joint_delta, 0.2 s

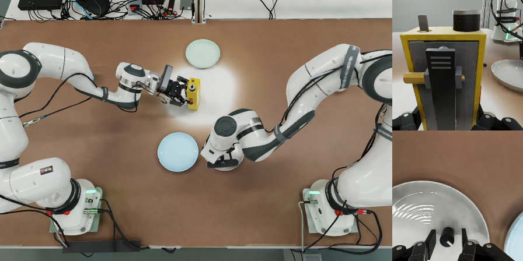R joints 1 43 61 -133 -64 137 -74, 185 -66 25, 0 1 -100, -11 99 1, 40. L joints 21 66 -57 -113 -51 151 139, 452 39 76, -22 -92 -32, -97 23 -2, 71. Camera -91 17 1055, 35 1 -94, 0 -100 -1

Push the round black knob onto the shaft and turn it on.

R499501500500502499499499 L499503503477494521512460
